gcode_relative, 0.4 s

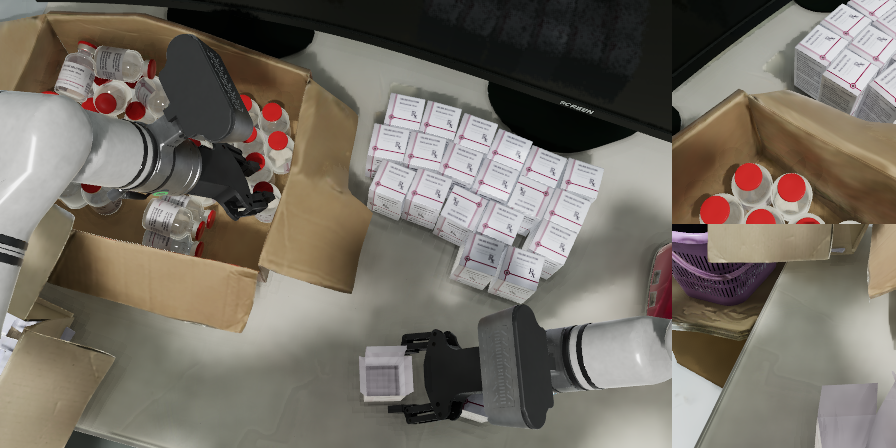R 243 -50 53, 1 72 -70, 100 -2 -1, 53. L 455 99 102, 19 -43 -88, -92 -40 0, 32. Camera 164 24 882, 30 -1 -96, -5 -100 0

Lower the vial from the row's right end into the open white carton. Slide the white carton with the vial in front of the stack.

T1 G91 G1 X0.8 Y5.7 Z-5.3 A0.0 B0.1 C0.0 S53.6
T2 G91 G1 X1.5 Y-3.3 Z-21.9 A0.0 B0.0 C0.0 S31.4
